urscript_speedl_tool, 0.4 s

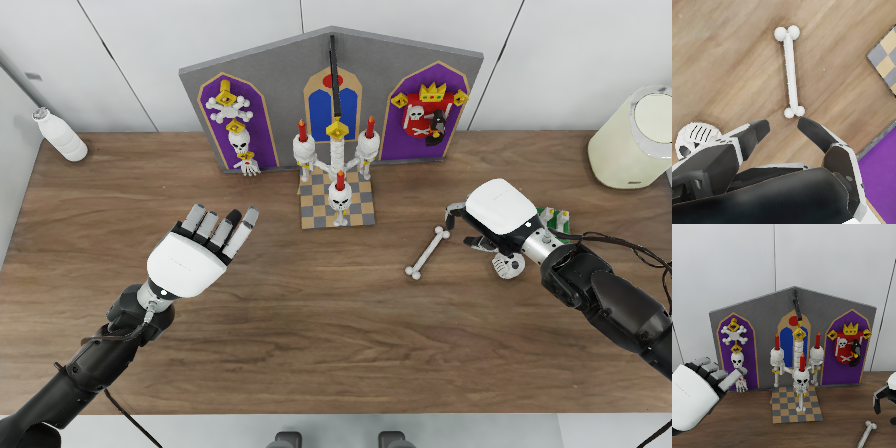R 224 761 322, -14 98 14, -71 -20 68, 26, tips -9 131 178, -6 178 172, -12 129 110, -34 125 105, -51 127 109. L -136 594 284, 48 33 81, 72 -68 -15, 24, tips 52 133 169, 48 179 163, 41 131 105, 62 128 97, 78 128 96. Camera 849, 0 91 41, 100 0 0

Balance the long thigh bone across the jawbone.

speedl(in_tool([0.008, 0.036, 0.075, 0.43, 0.05, -0.22]), a=5) # right
rq_move(174) # right
set_thumb([0.000, 0.000, 0.000]) # right
set_index([0.000, 0.000, 0.000]) # right
set_middle([0.000, 0.000, 0.000]) # right
set_ring([0.000, 0.000, 0.000]) # right
set_little([0.000, 0.000, 0.000]) # right
speedl(in_tool([0.045, -0.088, -0.070, -0.02, -0.06, -0.69]), a=5) # left
rq_move(175) # left
set_thumb([0.000, 0.000, 0.000]) # left
set_index([0.000, 0.000, 0.000]) # left
set_middle([0.000, 0.000, 0.000]) # left
set_ring([0.000, 0.000, 0.000]) # left
set_little([0.000, 0.000, 0.000]) # left
